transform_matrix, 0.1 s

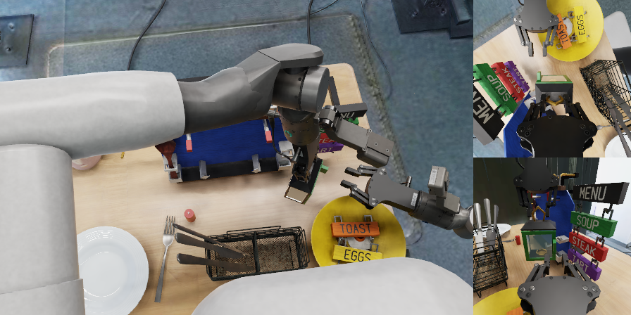R 315 -221 141, 50 87 0, 87 -50 1, 22. L 327 -128 207, -13 -22 -97, -86 50 0, 32. Camera 96 43 912, 36 -5 -93, -13 -99 0
right matrix: -0.010 0.868 0.497 0.315 0.010 -0.497 0.868 -0.221 1.000 0.014 -0.004 0.141; gripper: 0.022
left matrix: -0.489 -0.863 -0.126 0.327 -0.835 0.505 -0.217 -0.128 0.251 -0.001 -0.968 0.207; gripper: 0.032

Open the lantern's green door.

right matrix: -0.006 0.866 0.499 0.317 0.006 -0.499 0.866 -0.216 1.000 0.009 -0.002 0.141
left matrix: -0.484 -0.866 -0.128 0.328 -0.838 0.501 -0.219 -0.130 0.254 0.002 -0.967 0.208; gripper: 0.000
